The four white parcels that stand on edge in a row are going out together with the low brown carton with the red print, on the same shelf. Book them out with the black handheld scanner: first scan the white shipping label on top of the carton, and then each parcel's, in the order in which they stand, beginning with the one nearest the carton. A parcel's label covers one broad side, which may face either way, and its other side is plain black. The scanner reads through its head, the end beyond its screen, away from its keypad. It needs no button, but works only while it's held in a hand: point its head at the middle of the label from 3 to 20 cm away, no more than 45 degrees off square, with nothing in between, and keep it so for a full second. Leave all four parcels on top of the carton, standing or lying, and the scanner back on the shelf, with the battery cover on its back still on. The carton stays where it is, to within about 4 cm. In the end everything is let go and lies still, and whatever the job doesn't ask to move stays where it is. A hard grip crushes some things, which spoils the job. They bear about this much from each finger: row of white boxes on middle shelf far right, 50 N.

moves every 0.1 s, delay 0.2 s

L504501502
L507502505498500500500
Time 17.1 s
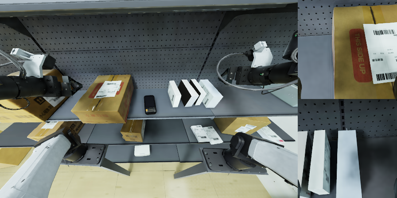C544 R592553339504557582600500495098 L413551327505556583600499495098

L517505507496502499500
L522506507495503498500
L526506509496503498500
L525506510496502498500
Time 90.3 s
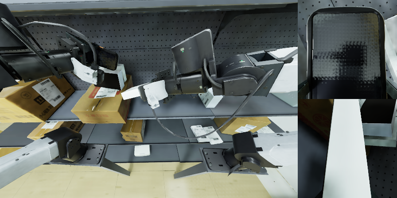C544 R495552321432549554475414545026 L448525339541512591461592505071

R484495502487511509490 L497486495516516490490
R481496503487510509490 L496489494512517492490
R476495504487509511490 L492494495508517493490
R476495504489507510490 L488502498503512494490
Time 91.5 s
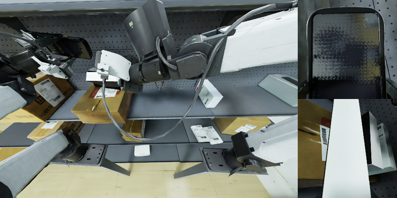C544 R465543322424543548511435575026 L421517342553485583485595527071

R460506520481501518490 L490502502494501494490
R463509523479501517490 L497504501495501494490
R463512523478500516490 L495506503495500494490
R468515522475499513490 L493507504495498493490
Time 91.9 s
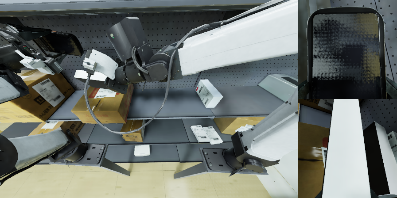C544 R452546326419541542520452585026 L418515342555487582484595525071

R473518520473498510490 L492507505495498492490
R483513514479498507490 L492507505495498492490
R490509512478498503490 L492506505495498493490
R495509510476498498490 L493505504496498494490
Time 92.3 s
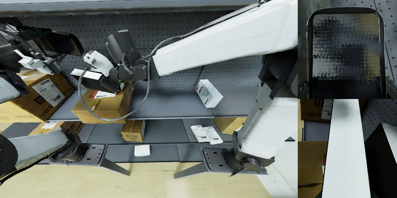C544 R443550332415540533523472593026 L418515342556488582485596524071

R499507513475499494490 L495504503498498496490
R506511514475500490490 L497502502
R509520509480500490490 L498501501
R509530503485500490490
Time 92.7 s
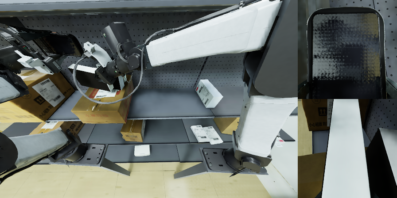C544 R440545337413543523522492597026 L417516343554488583490597520071

R507538500490500492490
R505537501493501493490
R504534503495501495490
R503531503496501496490
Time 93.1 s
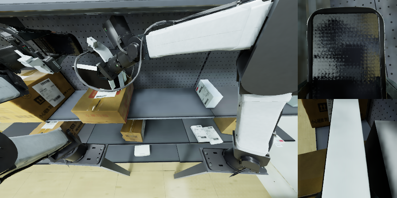C544 R441547338415549520522499598026 L416516343553488584491597521071

R502529502497500496490
R500527499499500496490
R500525500499500497490
R501524502499500497490
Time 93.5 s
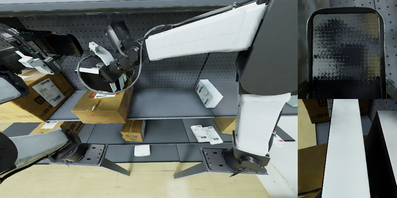C544 R442550338416550519522500597026 L416517343553488584491598520071

R501522502499500497490
R501520502499500497490
R501520502499500497490
R501520502499500497490
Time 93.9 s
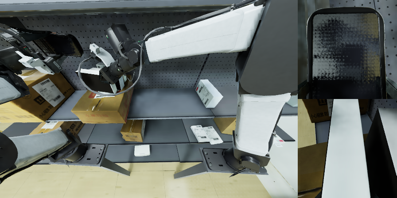C544 R442551338416550519522500597026 L416517343553488584491597520071

R501519502498500497490
R501514502499500497490
R501506501
hold
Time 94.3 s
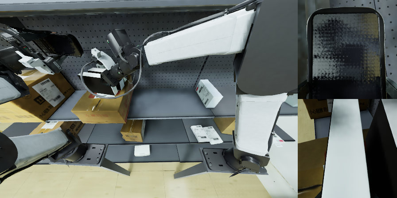C544 R442556338417553518522501598026 L416517343553487584490597521071

hold
hold
hold
R501499500500500500521
R501499500500500500521
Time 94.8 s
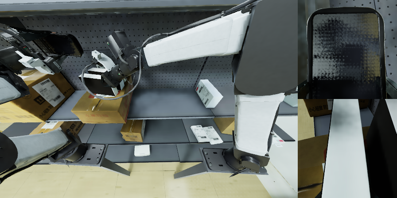C544 R442556338417553518522500598026 L416517343553487584490597521071

R501499500499500500515
R502501499
R502501499
R501501498
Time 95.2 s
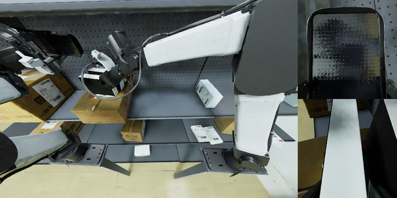C544 R441556338416552518522500598046 L416517343553487584490597521071

R504491498501500504500
R507481497503500509500
R518479495504499513500
R526471495506499518500
R534472496506500519500
R536477497506501518500
